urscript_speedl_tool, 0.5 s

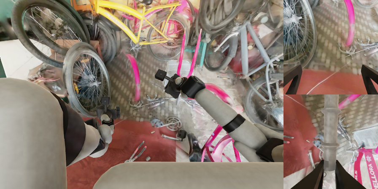R 131 508 520, -27 80 54, 50 -37 79, 15. L -200 683 547, 1 38 92, 100 1 -1, 90. Base. Camera 1074, -1 72 69, 100 1 0

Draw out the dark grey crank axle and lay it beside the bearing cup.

speedl(in_tool([-0.060, -0.055, 0.089, 0.01, -0.12, 0.34]), a=5) # right
rq_move(255) # right
speedl(in_tool([0.001, 0.001, 0.004, 0.00, 0.03, 0.00]), a=5) # left
rq_move(2) # left
set_base([0.000, 0.000, 0.000])
